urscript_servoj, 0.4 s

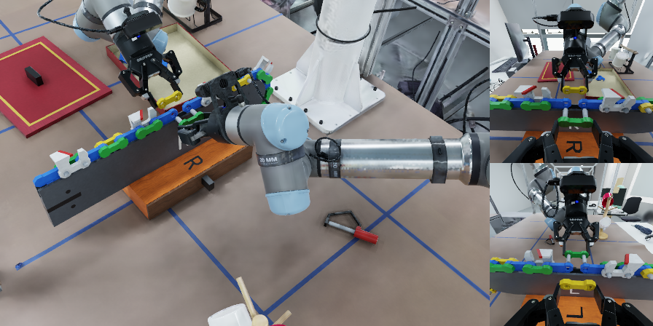R joints 43 -56 73 -4 132 9, 498 -75 188, 0 82 -57, 100 0 0, 64. L joints -41 -129 -72 -171 -127 -8, 497 24 188, 2 -81 -59, -100 -3 0, 64. Camera 936 621 904, -47 -46 -75, -75 66 7
servoj([0.7561, -0.9857, 1.2786, -0.0662, 2.2988, 0.1491]) # right
rq_move(70) # right
servoj([-0.7135, -2.2501, -1.2645, -2.9915, -2.2225, -0.1409]) # left
rq_move(70) # left

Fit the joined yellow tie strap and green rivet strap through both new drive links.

servoj([0.7524, -0.9828, 1.2729, -0.0649, 2.2967, 0.1476]) # right
rq_move(187) # right
servoj([-0.7135, -2.2501, -1.2653, -2.9908, -2.2227, -0.1409]) # left
rq_move(186) # left
